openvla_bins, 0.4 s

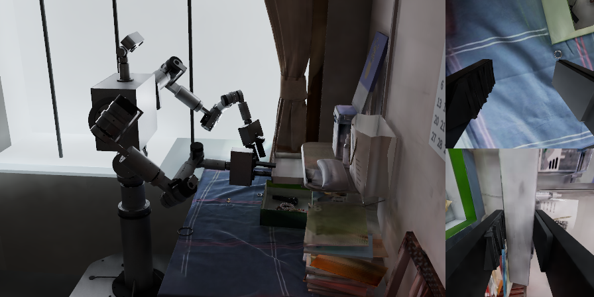R 191 82 1823, 99 9 -12, 4 -93 -36, 27. L 166 39 2161, 31 94 17, -45 30 -84, 64. Camera 921, 0 -94 -34

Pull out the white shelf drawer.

118 128 128 128 128 128 83 128 128 128 128 128 128 226
